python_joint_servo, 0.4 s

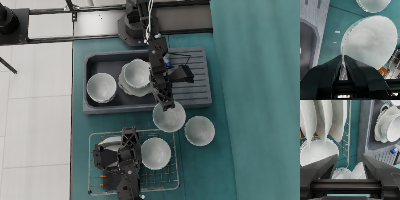R joints 12 -22 27 -8 58 -77, -39 -130 236, 3 47 -88, -4 88 47, 42. L joints 9 7 -2 3 69 -99, 80 24 213, 10 -27 -96, 29 -91 29, 2. Camera 14 -285 1275, 2 29 -96, 100 -6 0
right.servo_j([0.203, -0.390, 0.476, -0.144, 1.006, -1.352])
right.gripper.move(0.042)
left.servo_j([0.152, 0.115, -0.033, 0.059, 1.199, -1.732])
left.gripper.move(0.002)

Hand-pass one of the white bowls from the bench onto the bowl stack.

right.servo_j([0.026, -0.183, 0.290, -0.030, 1.035, -1.539])
left.servo_j([-0.012, -0.066, 0.230, 0.006, 1.064, -1.578])
left.gripper.move(0.000)
